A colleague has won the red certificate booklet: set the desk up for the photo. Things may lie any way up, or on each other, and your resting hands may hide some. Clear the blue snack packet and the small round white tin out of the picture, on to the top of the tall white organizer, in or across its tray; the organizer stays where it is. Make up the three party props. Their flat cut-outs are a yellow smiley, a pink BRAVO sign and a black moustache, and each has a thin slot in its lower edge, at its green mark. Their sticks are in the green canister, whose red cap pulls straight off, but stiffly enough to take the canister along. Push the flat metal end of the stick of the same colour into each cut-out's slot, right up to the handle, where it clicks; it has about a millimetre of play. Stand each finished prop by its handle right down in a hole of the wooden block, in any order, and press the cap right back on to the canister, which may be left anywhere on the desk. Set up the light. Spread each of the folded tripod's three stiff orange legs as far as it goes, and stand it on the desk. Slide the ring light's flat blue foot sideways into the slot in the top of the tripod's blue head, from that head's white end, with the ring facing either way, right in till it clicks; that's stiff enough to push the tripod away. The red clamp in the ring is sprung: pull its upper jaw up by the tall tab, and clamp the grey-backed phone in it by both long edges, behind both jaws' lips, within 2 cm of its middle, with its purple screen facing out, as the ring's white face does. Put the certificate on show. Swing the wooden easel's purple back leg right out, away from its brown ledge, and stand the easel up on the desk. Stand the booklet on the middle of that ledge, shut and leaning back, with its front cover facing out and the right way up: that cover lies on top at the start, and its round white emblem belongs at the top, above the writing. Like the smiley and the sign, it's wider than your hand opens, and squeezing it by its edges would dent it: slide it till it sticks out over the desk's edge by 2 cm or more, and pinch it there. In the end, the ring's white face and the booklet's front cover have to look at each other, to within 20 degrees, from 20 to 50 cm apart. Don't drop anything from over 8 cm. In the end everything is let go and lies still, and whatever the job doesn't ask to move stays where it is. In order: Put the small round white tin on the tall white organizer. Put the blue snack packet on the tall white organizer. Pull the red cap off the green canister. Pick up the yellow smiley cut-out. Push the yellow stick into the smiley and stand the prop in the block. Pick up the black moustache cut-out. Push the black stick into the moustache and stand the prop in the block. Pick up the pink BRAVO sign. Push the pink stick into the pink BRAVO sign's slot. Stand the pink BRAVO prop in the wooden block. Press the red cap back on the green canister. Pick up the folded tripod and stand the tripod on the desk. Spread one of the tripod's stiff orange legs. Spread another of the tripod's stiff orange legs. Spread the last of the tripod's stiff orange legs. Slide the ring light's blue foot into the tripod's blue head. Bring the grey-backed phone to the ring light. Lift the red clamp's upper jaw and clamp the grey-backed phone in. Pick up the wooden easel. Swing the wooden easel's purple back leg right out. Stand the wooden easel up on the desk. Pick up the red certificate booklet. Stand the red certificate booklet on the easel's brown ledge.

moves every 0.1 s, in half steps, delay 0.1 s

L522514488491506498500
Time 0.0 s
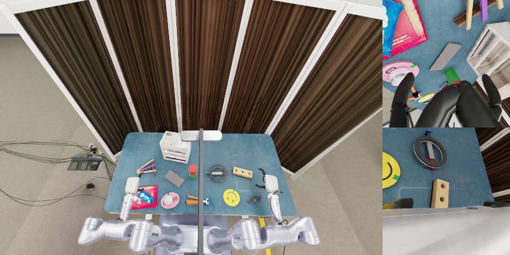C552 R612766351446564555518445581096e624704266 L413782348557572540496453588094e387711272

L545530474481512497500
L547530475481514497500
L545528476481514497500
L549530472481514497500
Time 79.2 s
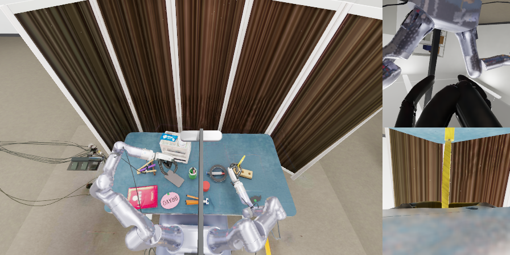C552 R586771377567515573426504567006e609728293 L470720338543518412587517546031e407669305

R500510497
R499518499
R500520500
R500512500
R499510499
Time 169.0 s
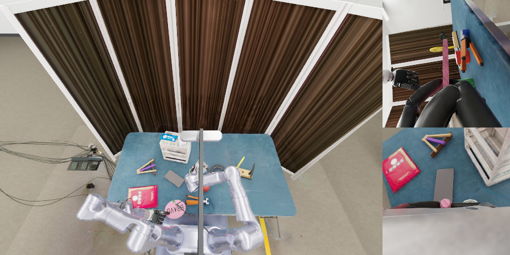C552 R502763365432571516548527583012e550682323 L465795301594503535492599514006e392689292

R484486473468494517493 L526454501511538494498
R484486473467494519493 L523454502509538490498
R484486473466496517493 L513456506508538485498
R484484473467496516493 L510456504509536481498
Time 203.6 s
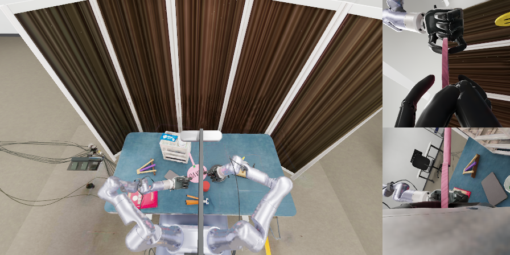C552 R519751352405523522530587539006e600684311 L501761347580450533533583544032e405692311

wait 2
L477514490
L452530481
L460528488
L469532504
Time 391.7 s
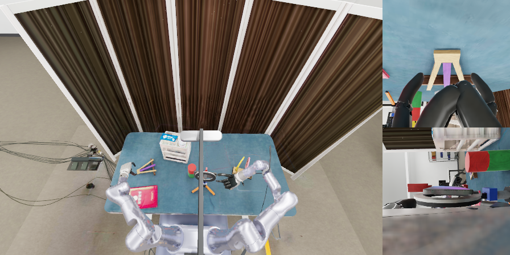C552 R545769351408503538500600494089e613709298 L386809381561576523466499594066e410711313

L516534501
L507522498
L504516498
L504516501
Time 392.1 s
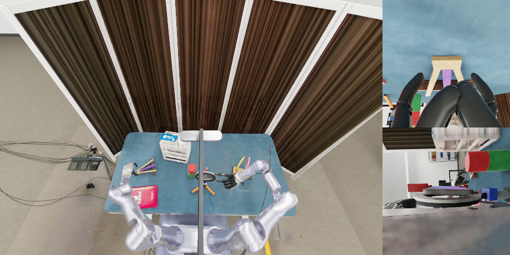C552 R545769351408503538500600494089e613709298 L388813382561576523467499594066e411716312

L507520498
L505518497
L504516498
L501516499
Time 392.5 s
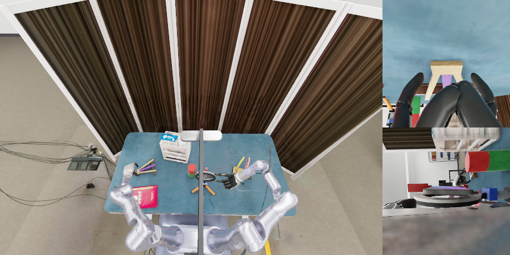C552 R545769351408503538500600494089e613709298 L390816382561576523467499594066e412718312

L500516497
L500514497
L501508496
L501504496
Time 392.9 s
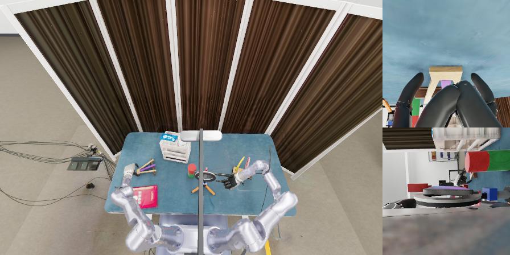C552 R545769351408503538500600494089e613709298 L390818382561576523466499594066e412721311

L500504497
hold
hold
L500504500
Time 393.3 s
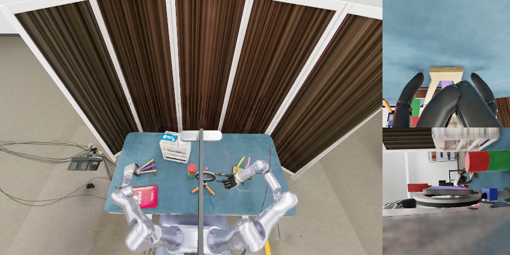C552 R545769351408503538500600494089e613709298 L390818382561576523467499594066e412721311

L500506500500500500483
L500506500500500500483
L500506497500500500460
L500504497500500500460
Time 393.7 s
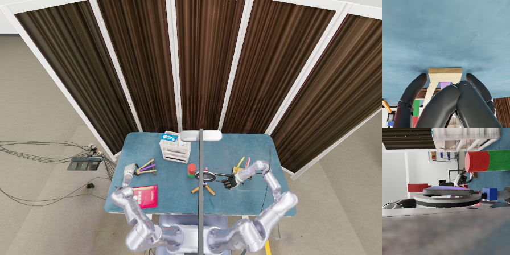C552 R545769351408503538500600494089e613709298 L390818383561576523466499594047e413722310

L501502499500500500465
L501502499500500500464
L501502499499500499464
hold
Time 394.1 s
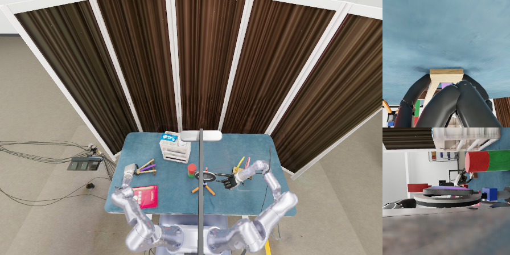C552 R545769351408503538500600494089e613709298 L390818383562575523466499594041e413722310

hold
hold
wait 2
L499488499
L499474499
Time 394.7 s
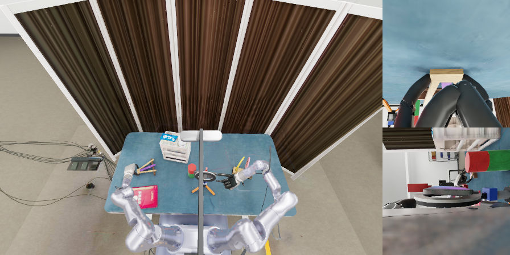C552 R545769351408503538500600494089e613709298 L390818382562575523466499594041e412721311

L497448503
L498426509
L496412510
L495410509
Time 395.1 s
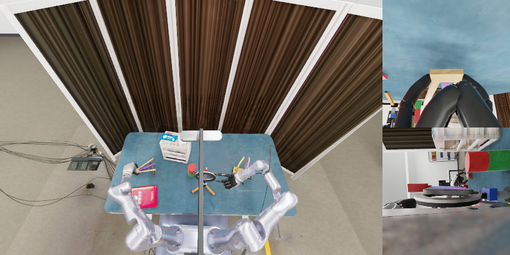C552 R545769351408503538500600494089e613709298 L390809381562575521467501594041e411710314

L495442509
L496474510
L500496503
hold
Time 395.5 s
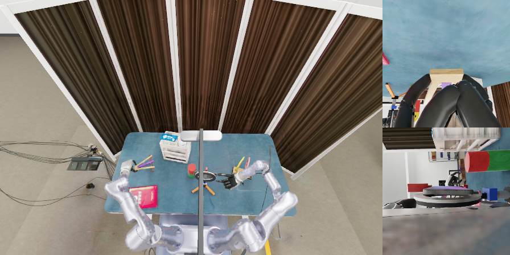C552 R545769351408503538500600494089e613709298 L390800382562575522466500594041e411701316

L499496501
L499496501
L499496501
L500496503
L499496504
L499498504
L499498501
L499498501
hold
R485488484492506500496 L527490494507508498490
R471476469482512502500 L555480487514518494490
R467472462479512505500 L563478484515520492490
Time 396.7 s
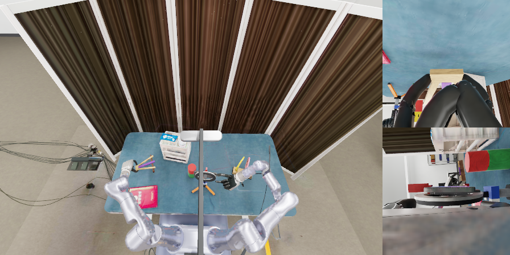C552 R543767349409504542500599490089e613708298 L394799381563574522471497596041e411701316

R467474462479512505500 L560476487515518492490
R464472462479512505500 L563474487514518491490
R464472465482512505500 L562474485514518491490
R455480475486514506492 L562476485515518492490
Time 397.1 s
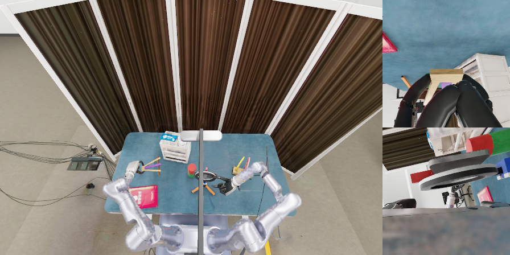C552 R536762342414508550495596474089e614706296 L407795378571568519484489598041e409701314

R442484483488518508492 L564476485515520492490
R440486486489518509500 L564480485514520491490
R436494493493516510494 L563480487514518491490
R432500504496516510494 L562480485514518494490
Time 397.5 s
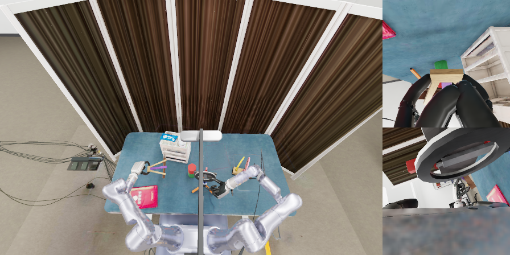C552 R525759339421509560485593467080e615706296 L419790375576563515497480598041e408703313

R427500507498516511500e485536514 L566480484512518492490
R452500503500510508500e490528508 L542488489508510494490e494510492
R455504511503508508500 L542486489510512492490e492512490
R445514523505514510500 L552482487512516492490
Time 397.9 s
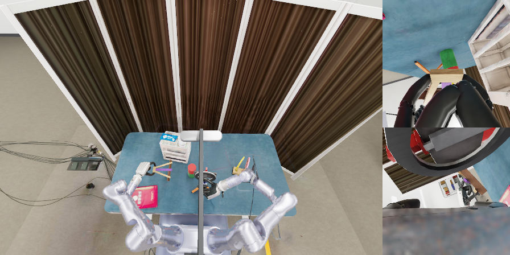C552 R513759340427505569476591468076e612711298 L430786372580558511507472596041e408706313

R432514522506514514500 L563478487515518492490
R457508512505508510500 L541486491508512494490
R460512518506508508500 L514494496
R448520528509510511500
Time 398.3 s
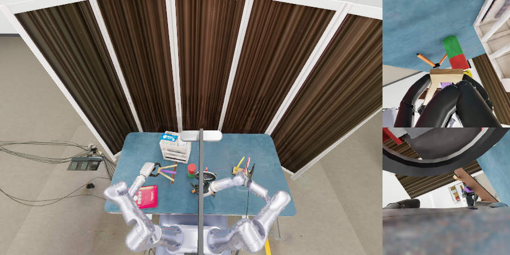C552 R503762345434498575466590473076e608717301 L439783370584554507515465593041e408708312

R441520530511510512500
R459514522506508508500
R467512516506506508500e476536503
R470512519506508508500e476538500
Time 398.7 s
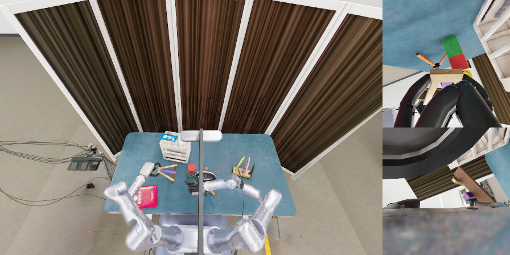C552 R493765350440489579458589481076e603724303 L439783370584554507515465593041e408708312

R470512516505506507500
R475510513504504504500
R481508510503504503500
R485506508503504503500
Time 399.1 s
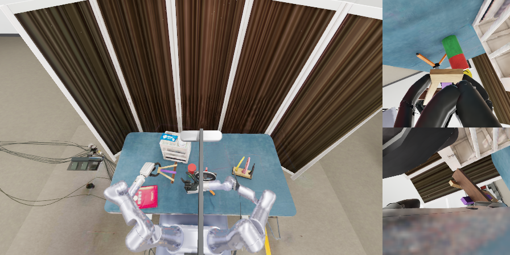C552 R488767353444484581454588486076e599730304 L439783370584554507515465592041e408708312

R486504506
R488504505502502504500
R488504505
R488506505501502501500
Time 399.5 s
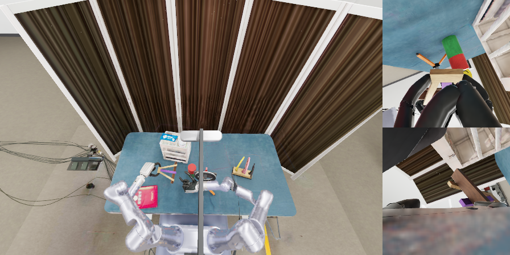C552 R485768355446481582452587488076e596732304 L439783370584554507515465592041e408708312

R490504505
R493502502
hold
hold
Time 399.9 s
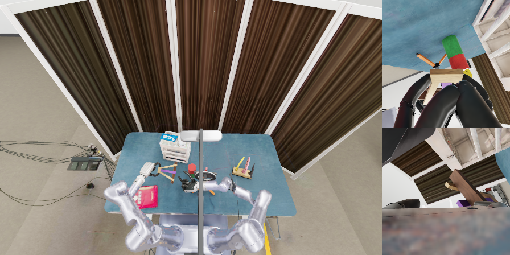C552 R484769356447481582451587489076e595733304 L439783370584554507515465592041e408708312

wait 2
R491498513500502503500
R480496528
R473486530
R473478524
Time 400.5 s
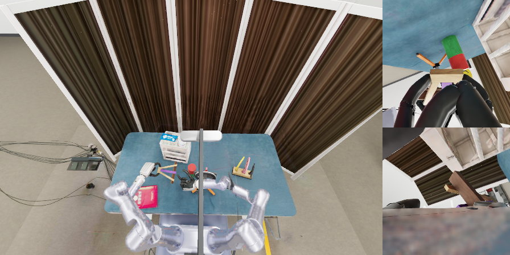C552 R481768359448480583450586489076e592733306 L439783370584554507515465592041e408708312

R473466506
R475456491
R472450486
R470452489
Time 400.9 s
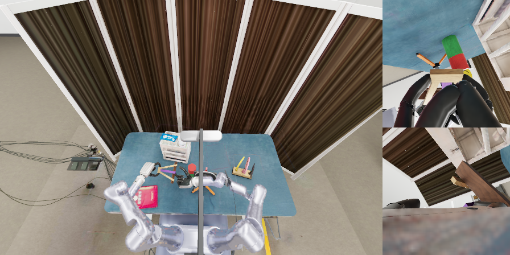C552 R476761360449481584450586488076e589730311 L439783370584554507515465592041e408708312

R464454489
R460458491
R459462492
R460468494
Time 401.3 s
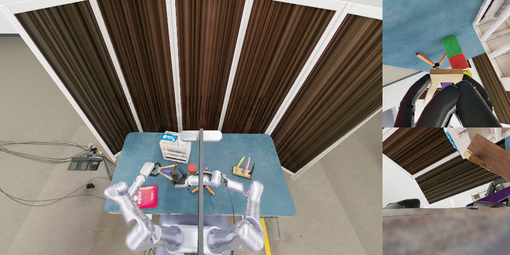C552 R469753359448481583450586489076e584726316 L439783370584554507515465592041e408708312

R464474495
R469480496
R483490498
R493496499
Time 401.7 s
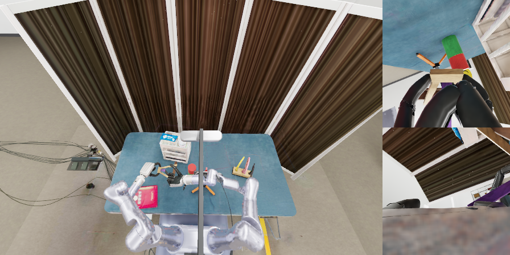C552 R463748358448480583450586489076e579724319 L439783370584554507515465592041e408708312

R518508492
R536516487
R532518494
R522510488
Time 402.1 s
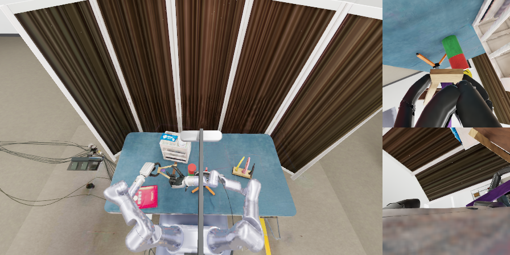C552 R466750357448480583450586489076e582725317 L439783370584554507515465592041e408708312

R517506475
R516506477
R513506482
R511506485
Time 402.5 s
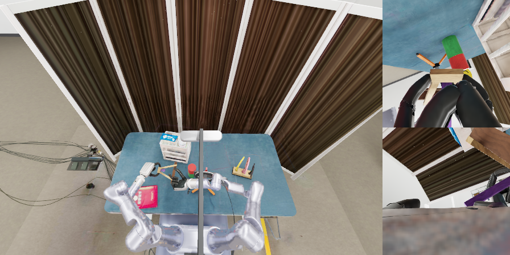C552 R469751353448480583450586489076e585727314 L439783370584554507515465592041e408708312

R509506487
R509504487
R509504487
R509506487
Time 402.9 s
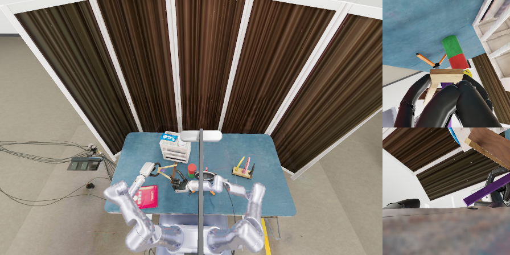C552 R471752350448480583450586489076e587728313 L439783370584554507515465592041e408708312

R505504491
R501502496
hold
hold
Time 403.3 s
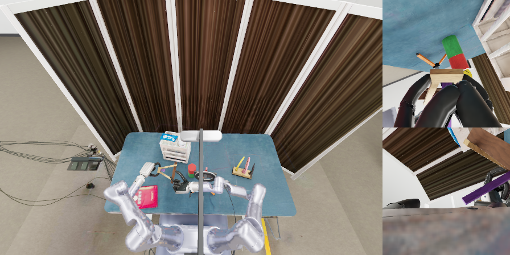C552 R472752349448480583450586489076e588730311 L439783370584554507515465592041e409708313

hold
R507494498502504513493 L530496508492500490490
R513488498507506522493 L558490517486498479490
R513490498507506519500 L560486517486500479490
R511488499507508519500 L556484515488500481490
R510486498507508522500 L562482518488500478490
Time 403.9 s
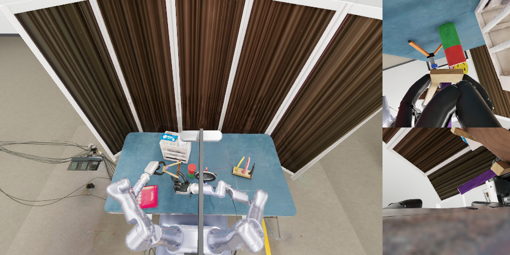C552 R474750349454470584439579495069e591736304 L450782372590544503511472595041e412706316

R513488498507508522500 L565482518489500477490
R513488501507508522494 L563480514490502478490
R513490501505508521494 L567478509490504478490
R511488499505506521500 L570476509492504476490
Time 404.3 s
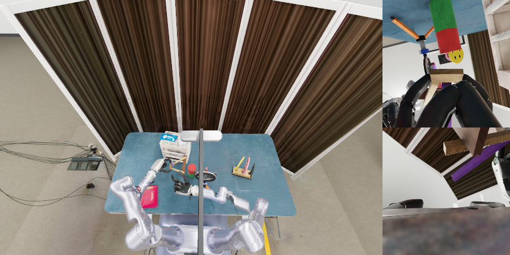C552 R476748348464459584427569503064e593743295 L463778376596528499507478597041e416704319

R507494501505504512500 L544486505495502485490
R511494502505506512500 L543484503496502486490
R513488501505506518500 L554474506496504480490
R514486502505506521500 L568468505494506476490
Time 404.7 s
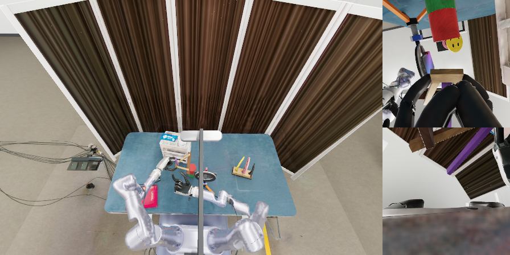C552 R478745348472452583420560508063e593746291 L473774377599515497506481598041e419704320

R510490501504504514500 L547480502498504485490e504506501
R514488505504504514491 L544476502498506485490e503506500
R523480507505506518491 L551470500497506479490
R526478507504506520500 L561464501499508477490
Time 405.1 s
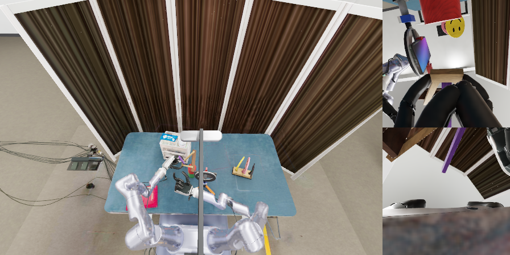C552 R481742349481446582414549513055e594746291 L484768377600501492508483598041e421705321

R517486505504504514500 L544474499498506485490
R523482507504504514494 L541472499499508486490
R533474511502504518494 L549462496499510480490
R539468514503504521500 L561456495499510477490
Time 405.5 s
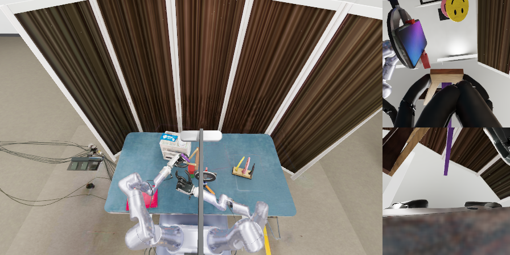C552 R486738350491443582409538516048e594745291 L494762377598488487511483598041e424706323

R523480507502504513500 L538472497499506486490
R530480505503504511500e507500490 L537470495499508486490
R546476506502504515500 L545458495497510479490
R556472510507506517500 L556450491499514477490
